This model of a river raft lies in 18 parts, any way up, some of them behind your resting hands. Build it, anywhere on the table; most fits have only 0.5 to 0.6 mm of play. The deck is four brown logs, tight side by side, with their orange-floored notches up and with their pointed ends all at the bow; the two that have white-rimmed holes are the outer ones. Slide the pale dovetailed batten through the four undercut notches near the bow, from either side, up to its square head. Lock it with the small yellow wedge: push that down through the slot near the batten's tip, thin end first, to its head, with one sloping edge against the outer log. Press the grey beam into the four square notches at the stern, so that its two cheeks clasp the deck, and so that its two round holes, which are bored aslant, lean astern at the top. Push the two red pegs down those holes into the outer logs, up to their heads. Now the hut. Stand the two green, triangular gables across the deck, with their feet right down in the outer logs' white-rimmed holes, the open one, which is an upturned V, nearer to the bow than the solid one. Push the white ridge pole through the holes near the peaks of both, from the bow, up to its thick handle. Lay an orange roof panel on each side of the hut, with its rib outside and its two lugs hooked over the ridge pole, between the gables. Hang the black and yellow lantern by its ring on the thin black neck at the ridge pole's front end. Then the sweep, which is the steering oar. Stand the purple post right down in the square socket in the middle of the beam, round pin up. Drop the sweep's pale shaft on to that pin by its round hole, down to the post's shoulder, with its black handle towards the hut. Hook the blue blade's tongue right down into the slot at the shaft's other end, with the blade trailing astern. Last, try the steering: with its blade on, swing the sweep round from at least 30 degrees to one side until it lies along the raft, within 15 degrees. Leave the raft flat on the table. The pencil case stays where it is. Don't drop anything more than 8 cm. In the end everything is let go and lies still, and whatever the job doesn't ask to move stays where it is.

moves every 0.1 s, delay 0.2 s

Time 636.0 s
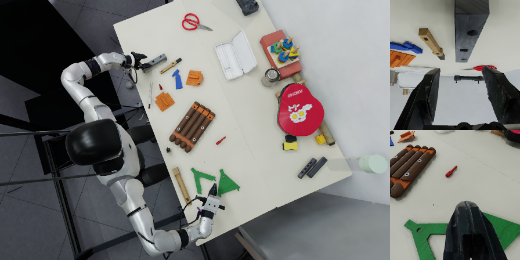C579 R520731237528537589596499471000e468685193 L440746381561570537447501585046e382690334

L496501502
L497502501
L498501501
hold
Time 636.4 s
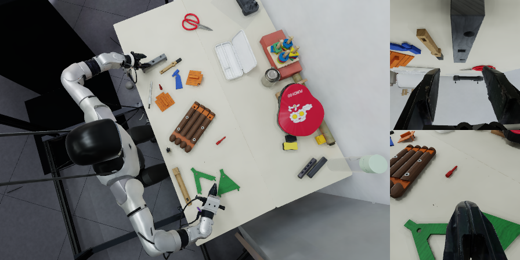C579 R520731237528537589596499471000e468685193 L439747382560570538446500584046e382690334

hold
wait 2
L506510503500501500496
L513519506
L511525507
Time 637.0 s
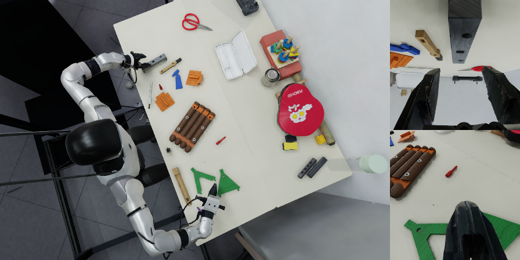C579 R520731237528537589596499471000e468685193 L440747382561570538446500584046e384691335

L503527505499500503500
L498523504500500504500
L498518502500500503500e509503505
L497511501500500503467e506498504
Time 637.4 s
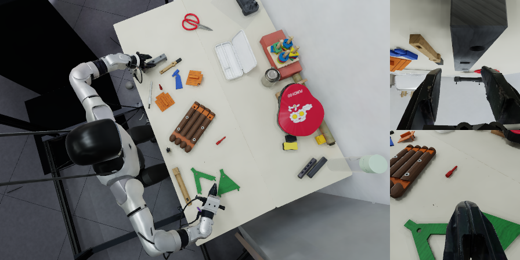C579 R520731237528537589596499471000e468685193 L445754384562569538447501585043e388695337

L498505501499500502467
L500501500499499500480
L500500500500500500488
L501499500500500500488
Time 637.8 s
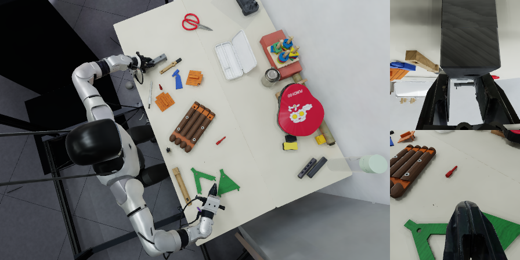C579 R520731237528537589596499471000e468685193 L444757385560570538448499585024e389696338

L501500500500500500488
L501496500
L501492499
L501481499
